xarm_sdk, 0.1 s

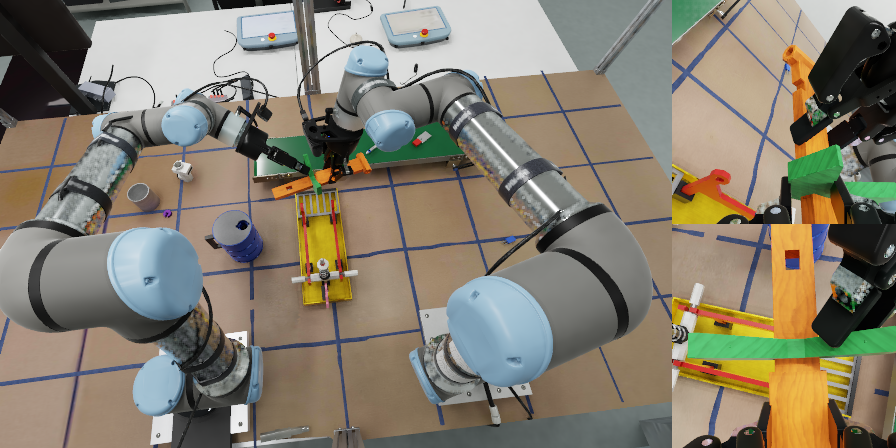R 452 -34 276, -7 26 -96, 97 25 0, 38. L 467 31 287, -34 -82 -46, -62 -17 77, 30. Camera -36 -11 1019, 42 -3 -91, -11 -99 -2
right.set_servo_cartesian([451.7, -34.0, 275.5, -179.8, -15.9, 104.2])
right.set_gripper_position(372)
left.set_servo_cartesian([467.3, 31.1, 287.4, 120.8, -26.6, -37.7])
left.set_gripper_position(288)

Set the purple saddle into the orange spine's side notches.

right.set_servo_cartesian([451.6, -34.1, 275.5, -179.8, -15.9, 104.2])
right.set_gripper_position(0)
left.set_servo_cartesian([468.4, 27.9, 287.4, 120.8, -26.6, -37.7])
left.set_gripper_position(4)
